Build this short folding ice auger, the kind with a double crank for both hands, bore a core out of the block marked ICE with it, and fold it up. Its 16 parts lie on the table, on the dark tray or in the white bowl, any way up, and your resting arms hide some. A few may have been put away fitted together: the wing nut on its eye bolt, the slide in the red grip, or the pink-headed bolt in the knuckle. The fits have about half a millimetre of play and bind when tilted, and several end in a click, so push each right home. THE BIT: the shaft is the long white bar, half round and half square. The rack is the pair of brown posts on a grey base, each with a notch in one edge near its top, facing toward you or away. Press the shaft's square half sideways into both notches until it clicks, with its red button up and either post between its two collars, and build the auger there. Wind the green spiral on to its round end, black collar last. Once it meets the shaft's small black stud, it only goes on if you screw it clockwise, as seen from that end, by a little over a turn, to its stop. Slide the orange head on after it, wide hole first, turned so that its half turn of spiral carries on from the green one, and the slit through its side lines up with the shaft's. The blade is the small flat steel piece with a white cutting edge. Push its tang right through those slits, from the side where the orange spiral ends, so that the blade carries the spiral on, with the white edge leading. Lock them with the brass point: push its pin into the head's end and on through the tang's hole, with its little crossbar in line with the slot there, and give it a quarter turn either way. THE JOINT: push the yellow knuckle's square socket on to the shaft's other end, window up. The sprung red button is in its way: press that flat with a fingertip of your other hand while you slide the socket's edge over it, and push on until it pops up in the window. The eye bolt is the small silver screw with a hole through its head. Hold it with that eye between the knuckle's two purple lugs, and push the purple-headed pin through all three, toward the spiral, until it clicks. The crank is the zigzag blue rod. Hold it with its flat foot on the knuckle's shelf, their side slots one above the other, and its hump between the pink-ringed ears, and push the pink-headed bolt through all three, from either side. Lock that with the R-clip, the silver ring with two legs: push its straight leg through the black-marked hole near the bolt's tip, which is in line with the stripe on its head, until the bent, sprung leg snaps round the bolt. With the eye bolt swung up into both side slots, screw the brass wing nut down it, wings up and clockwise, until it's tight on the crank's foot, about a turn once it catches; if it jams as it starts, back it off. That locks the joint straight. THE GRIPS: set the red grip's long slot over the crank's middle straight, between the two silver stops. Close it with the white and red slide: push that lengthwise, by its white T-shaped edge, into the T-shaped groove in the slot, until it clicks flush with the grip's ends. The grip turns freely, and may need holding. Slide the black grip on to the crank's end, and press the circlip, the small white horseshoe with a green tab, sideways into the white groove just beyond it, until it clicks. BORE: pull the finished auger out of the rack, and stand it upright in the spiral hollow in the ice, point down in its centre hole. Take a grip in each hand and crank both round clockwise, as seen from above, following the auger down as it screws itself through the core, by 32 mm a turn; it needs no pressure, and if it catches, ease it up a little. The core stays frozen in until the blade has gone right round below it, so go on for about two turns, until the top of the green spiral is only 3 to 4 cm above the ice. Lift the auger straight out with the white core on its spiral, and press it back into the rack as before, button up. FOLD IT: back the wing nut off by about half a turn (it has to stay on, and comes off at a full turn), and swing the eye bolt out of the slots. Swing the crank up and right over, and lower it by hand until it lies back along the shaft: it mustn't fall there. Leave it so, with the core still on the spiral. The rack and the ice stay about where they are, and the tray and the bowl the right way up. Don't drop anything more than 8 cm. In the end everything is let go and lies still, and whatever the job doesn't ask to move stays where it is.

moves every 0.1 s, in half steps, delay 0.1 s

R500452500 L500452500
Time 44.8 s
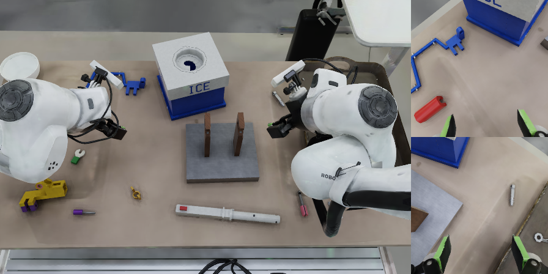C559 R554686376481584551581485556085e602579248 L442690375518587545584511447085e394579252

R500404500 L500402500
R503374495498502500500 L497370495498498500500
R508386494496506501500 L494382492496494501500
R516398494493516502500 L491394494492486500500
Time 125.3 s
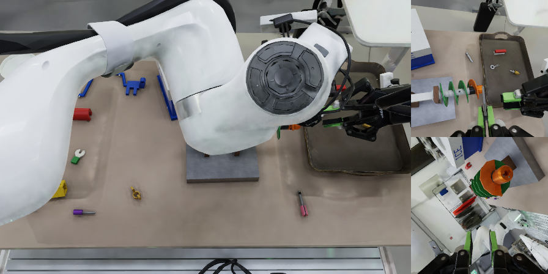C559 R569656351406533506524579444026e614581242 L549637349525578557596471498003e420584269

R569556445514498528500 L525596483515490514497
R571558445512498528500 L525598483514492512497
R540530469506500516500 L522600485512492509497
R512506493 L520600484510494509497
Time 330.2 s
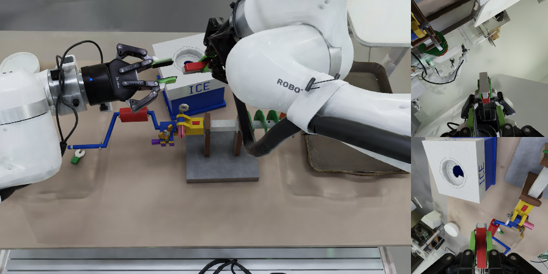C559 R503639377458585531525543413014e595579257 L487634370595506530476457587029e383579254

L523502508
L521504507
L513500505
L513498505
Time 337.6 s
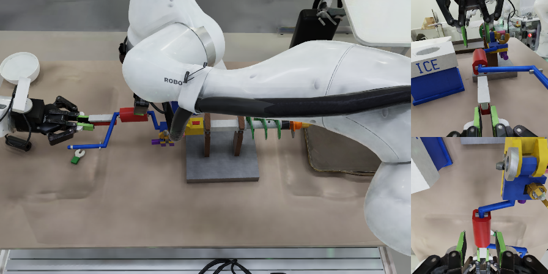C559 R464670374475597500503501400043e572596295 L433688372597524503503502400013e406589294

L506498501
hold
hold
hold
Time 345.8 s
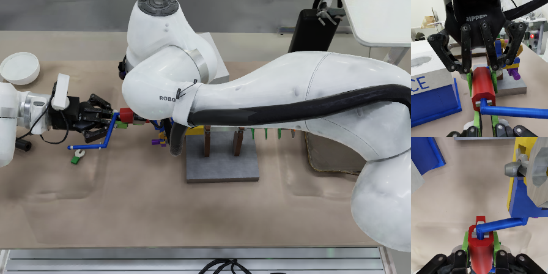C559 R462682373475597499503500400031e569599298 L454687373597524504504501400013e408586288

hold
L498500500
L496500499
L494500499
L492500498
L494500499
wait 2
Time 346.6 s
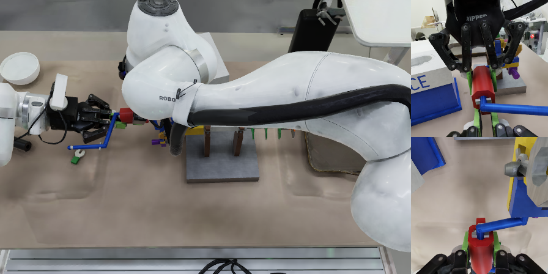C559 R462682373475597499503500400031e569599298 L453687373597524504504501400013e408586288

hold
R498500501500500500514 L500500500500500500514
R498500501500500500507 L500500500500500500507
R498500501500500500513 L500500500500500500513
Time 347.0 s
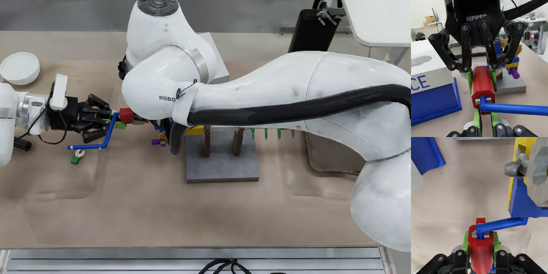C559 R462682374476597499503500400034e569599298 L453687373597524504504501400017e408586288

R497500495500500500507 L501500502502498500505
R497500495500500500505
hold
hold
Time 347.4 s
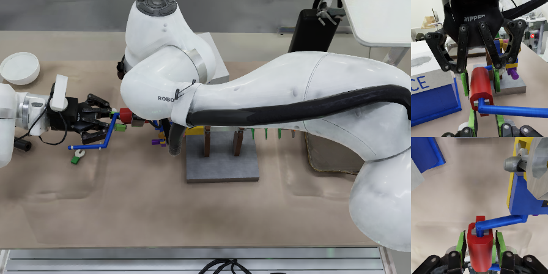C559 R461682373476597500503500400044e569599297 L453687373597524504504502400026e407586287

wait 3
R506470499 L471494499
R515440499 L445486499
R521430497500490500500 L423472496502502509500
R518446494502480500500 L425466494504504517500
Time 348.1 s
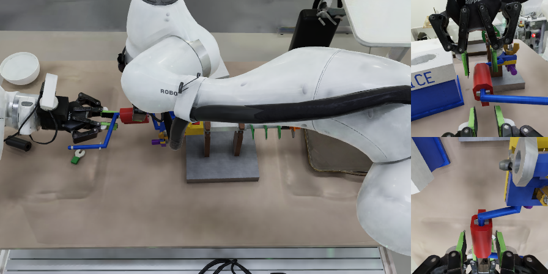C559 R463674374475597500504502400044e571597296 L445686373597526505505502400026e403585286

R512474495507462504500 L419466495508506537506
R509484490513446505500 L409472493510506552506
R512488486515442506500 L402486495511508558510
R511488488517442506500 L403500493510510554505e436500431
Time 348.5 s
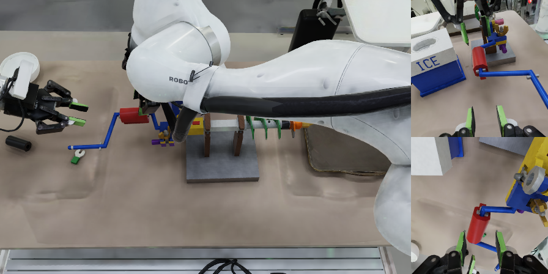C559 R466668372474596500536510407044e574594293 L427679373585552504499510400033e385581271

R511488490517442506500 L403532491505512557507
R513488491515442506500 L408534498507510557500
R511488488515442506500 L402538495507512557500
R511486488517442506500 L401542493505512555500
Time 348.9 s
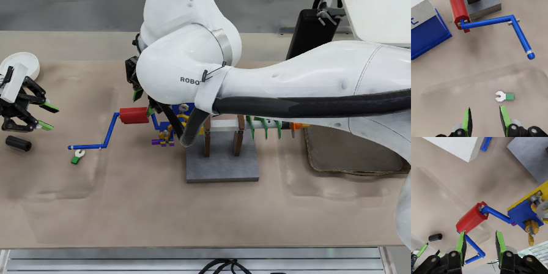C559 R468665370470595500572522434044e578591290 L406685372557582502486513402041e378581263

R511486488519444507500 L402544495503514556500
R511486488519444509500 L402544497503514556500
R511488490519442509500 L398536498501514556500
R513488491519442507500 L398530496501514556500
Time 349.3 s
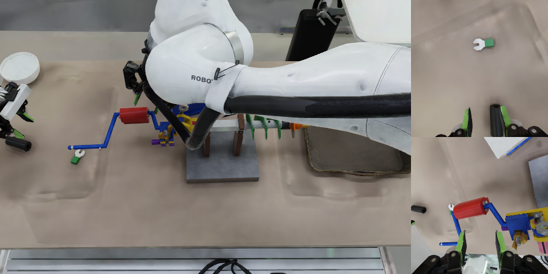C559 R471662368466594500591533475044e581588287 L385694371520598500471506404041e381580262

R511488490521444507500 L441514498500508533500
R509486488521444507500 L486504499500502510500
R511486488521446507500
R511486490521444507500
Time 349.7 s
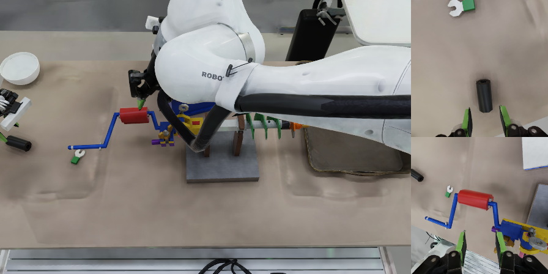C559 R473660366462593499590537522044e584586283 L376697371501600500466500406041e383580264

R511486490523444508500
R511486488523446508500
R511486488525446506500
R511486488525444506500
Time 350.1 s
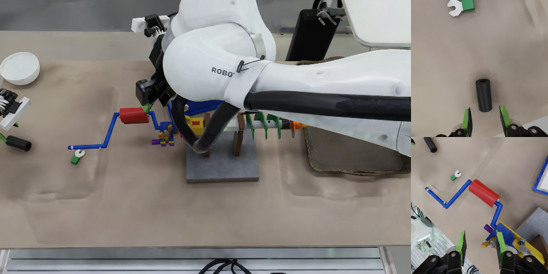C559 R475657364459591499570533563044e586584279 L375697371500600500466500406041e383580264

R509486490525444508500
R511486490525446508500
R513486491525446508500
R509486488525446506500
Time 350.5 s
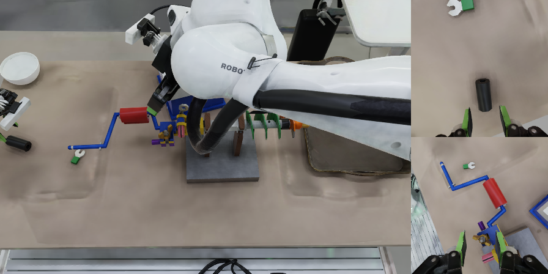C559 R478653362454589499531517594044e587582274 L375697371500600500466500406041e383580264

R511486488527446507500
R511486488527448507500
R508490492513470505500
R502496499501494502500
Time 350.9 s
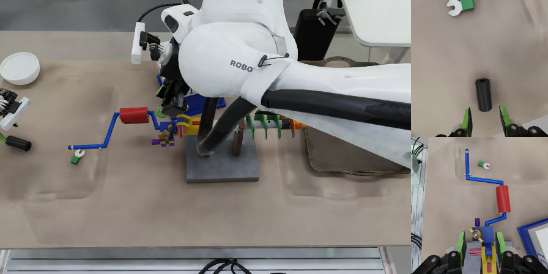C559 R480651360451587498498500600044e588581270 L375697371500600500466500406041e383580264

hold
R496498499
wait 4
L500526500
L500550502
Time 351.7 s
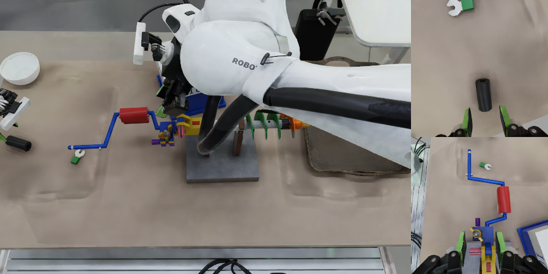C559 R480651360451587498498501600044e588581270 L375698370500600499466499406041e384580265

L501546502502502499500
L503532503
L502524500
L500534500
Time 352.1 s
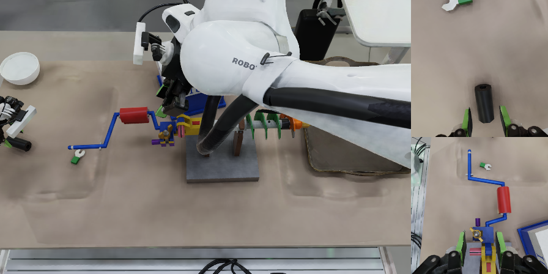C559 R480651360451587498498501600044e588581270 L375706370500600500465500406041e387580269

L503526503
L503516503
L502512500
L500518500
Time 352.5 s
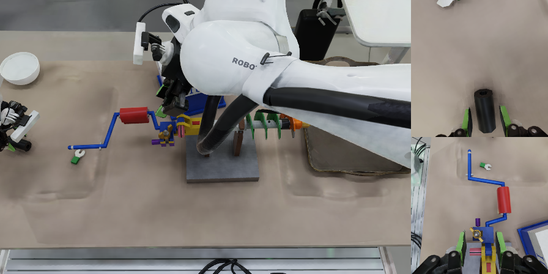C559 R480651360451587498498501600044e588581270 L375711371500600500465500406041e389581273

L501518502
L501516502
L502514500
L502510500
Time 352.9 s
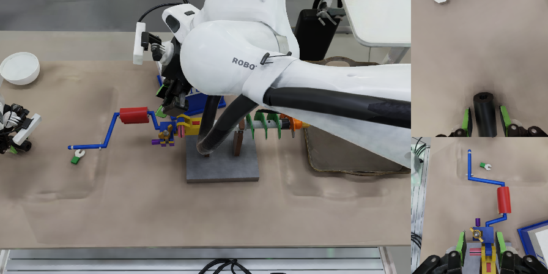C559 R480651360451587498498501600044e588581270 L375714371500600500465500406041e390581275

L502506500
hold
hold
hold
L500500500500502500460
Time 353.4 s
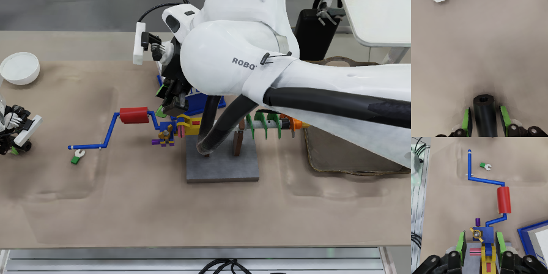C559 R480651360451587498498501600044e588581270 L375715371500600500465500406041e391581276

L500500500500502500460
L500500500500500500462
L500500500500500500471
L500500500500500500471
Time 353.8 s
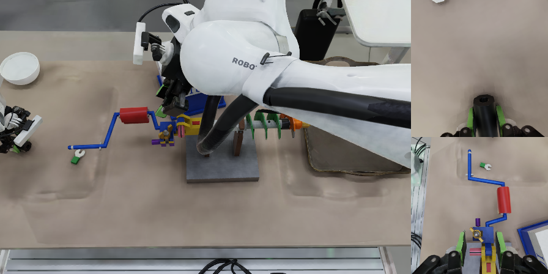C559 R480651360451587498498501600044e588581270 L375715371500600500465500407029e390581275

L500500500500500500471
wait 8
L500478500
L500454500
L500438498
L497440497
L499470498
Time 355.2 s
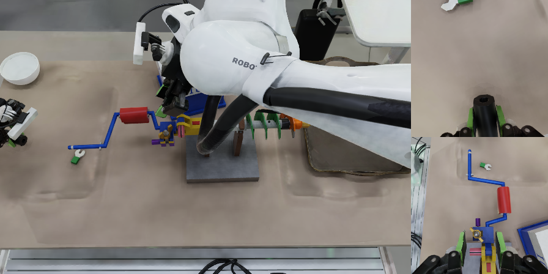C559 R480651360451587498498501600044e588581270 L375704371501600500465501407029e386580269

L500492500
hold
hold
hold
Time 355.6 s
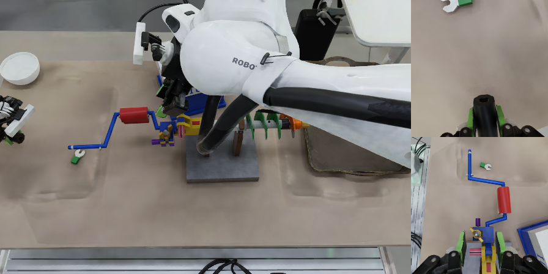C559 R480651360451587498498501600044e588581270 L375704371500600500465500407029e384580266

hold
L530476478500488500490
L560456457500478498490
L576444442500476500490
L565452444500476500490
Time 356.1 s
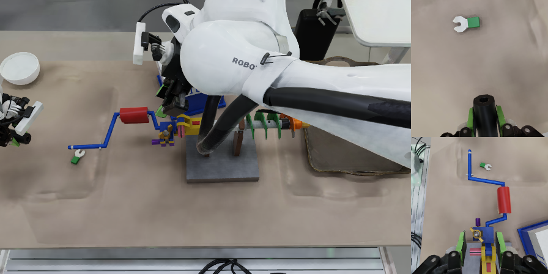C559 R480651360451587498498501600044e588581270 L386696364502600500477501403029e380580257

L568456448498476501490
L570454449498474500490
L566452448498474500490
L568452447498476500490
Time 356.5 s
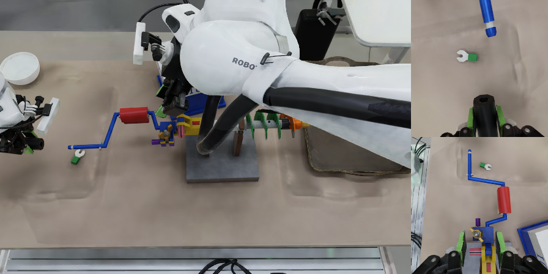C559 R480651360451587498498501600044e588581270 L400686354503600500496500400029e375582244

L555472468500486500490
L542492489
L533506502
L538502503
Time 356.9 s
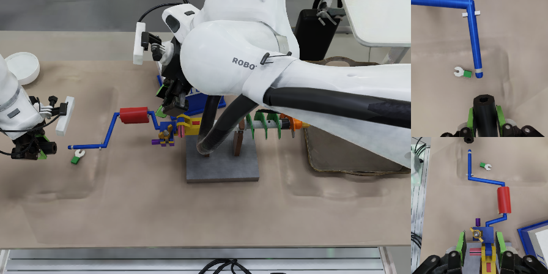C559 R480651360451587498498501600044e588581270 L410683349503600500502500400029e375583240

L522498503
L506500501
hold
hold
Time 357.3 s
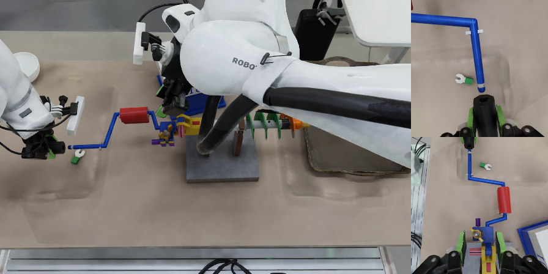C559 R480651360451587498498501600044e588581270 L413682350502600500503500400029e375582241

hold
L504504501
L510506502504500499490
L514506503
L515504499
L515500499
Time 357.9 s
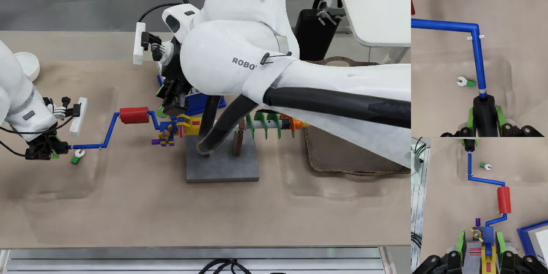C559 R480651360451587498498501600044e588581270 L415683350503600502502502400029e376582241

L516498502
L514500501
L514500501
L510500502
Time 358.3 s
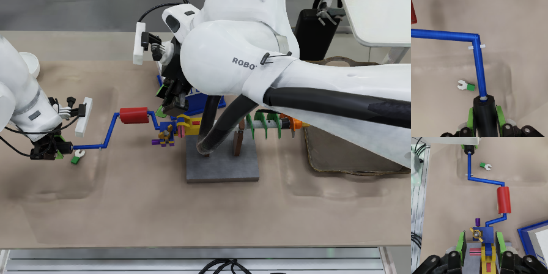C559 R480651360451587498498501600044e588581270 L418683350503600502502502400029e376582242

L503500503
L500502502
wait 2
L514500501
L526500502
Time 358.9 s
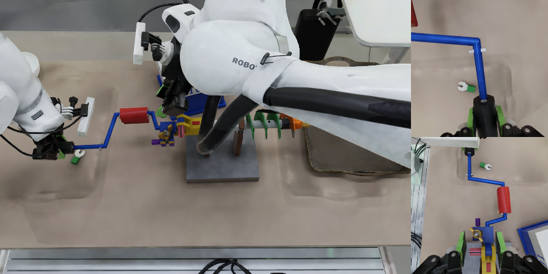C559 R480651360451587498498501600044e588581270 L419683350503600502503502400029e376582242

L534500502
L533500502
L531500501
L533500500502500499490
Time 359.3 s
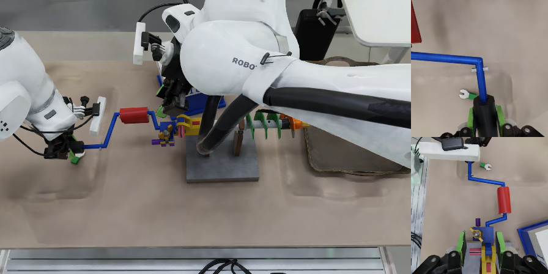C559 R480651360451587498498501600044e588581270 L426683350503600502503502400029e378581245

L529500501
L525500500
L518500500
L512500501
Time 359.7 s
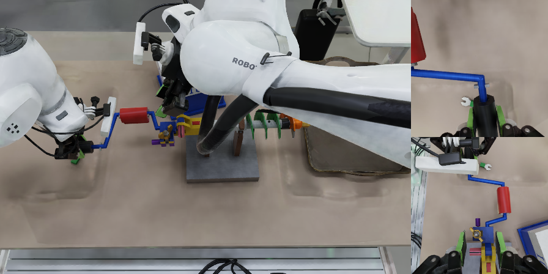C559 R480651360451587498498501600044e588581270 L430683350504600503503503400029e379581246

L510500500
L512500501
L518500500
L518500500
